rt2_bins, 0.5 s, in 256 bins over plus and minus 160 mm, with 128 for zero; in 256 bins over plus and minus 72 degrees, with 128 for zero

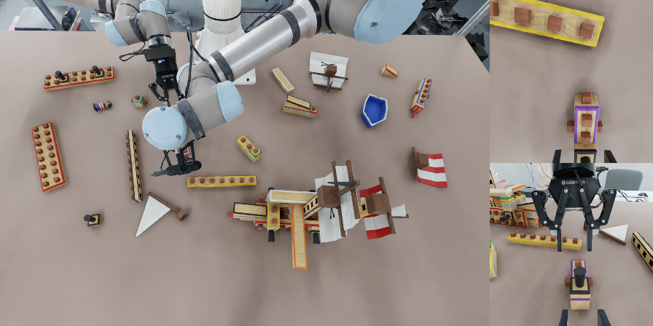R 305 -171 82, 82 17 -55, 20 -98 0, 34. L 433 -137 87, -45 -9 -89, 21 -98 0, 48. Camera 803 7 704, -42 7 -91, 6 100 5

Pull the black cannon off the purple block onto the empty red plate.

0 158 134 119 128 127 128 116 123 122 99 128 128 128 57
